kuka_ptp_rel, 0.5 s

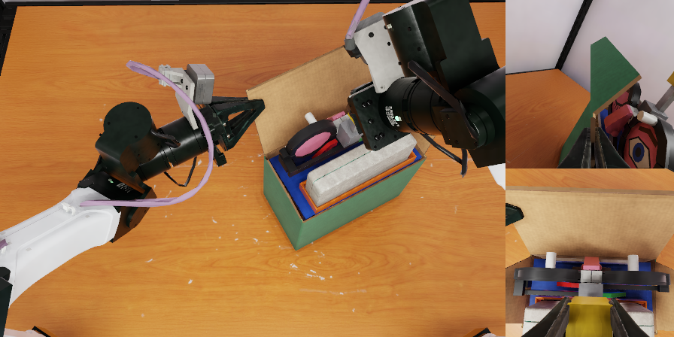R joints 29 87 106 -76 0 1, 307 -134 317, 49 27 -83, 48 -88 0, 26. L joints -29 89 45 45 32 -28, 349 2 248, 47 -88 0, -78 -42 46, 2. Camera -7 -6 850, 40 2 -92, 0 -100 -2

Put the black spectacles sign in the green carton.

R: PTP_REL {A1 -0.02, A2 -0.52, A3 -1.47, A4 1.03, A5 -0.01, A6 -0.02}
R: GRIP(0.0)
L: GRIP(0.0)
